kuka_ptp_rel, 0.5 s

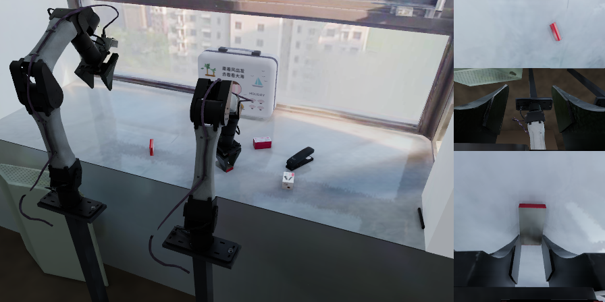R joints 10 116 80 -47 -12 -55, 373 -158 17, 9 23 -97, 91 -42 -1, 33. L joints 11 87 110 -87 7 8, 283 269 299, 45 -3 -89, 1 -100 4, 70. Camera -645 -562 794, 78 31 -55, 37 -93 0

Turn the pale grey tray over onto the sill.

R: PTP_REL {A1 -0.17, A2 -3.73, A3 3.23, A4 -5.06, A5 -2.00, A6 -0.54}
R: GRIP(30.4)
L: PTP_REL {A1 -0.19, A2 4.10, A3 -2.01, A4 1.65, A5 10.26, A6 -10.93}
L: GRIP(70.1)
